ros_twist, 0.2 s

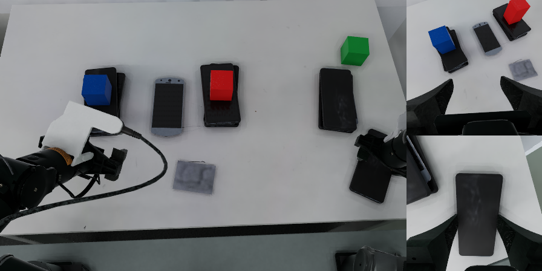R 224 -377 16, 11 -6 -99, -46 -89 0, 73. L 230 196 118, 52 -21 -83, -38 -93 0, 93. Camera -13 11 728, 40 -2 -92, -2 -100 1

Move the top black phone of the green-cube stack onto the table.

right_twist: {linear: {x: -0.001, y: 0.002, z: 0.001}, angular: {x: 0.00, y: 0.00, z: 0.00}}
right_gripper: {position: 0.068}
left_twist: {linear: {x: 0.000, y: 0.000, z: 0.000}, angular: {x: 0.00, y: 0.00, z: 0.00}}
left_gripper: {position: 0.094}
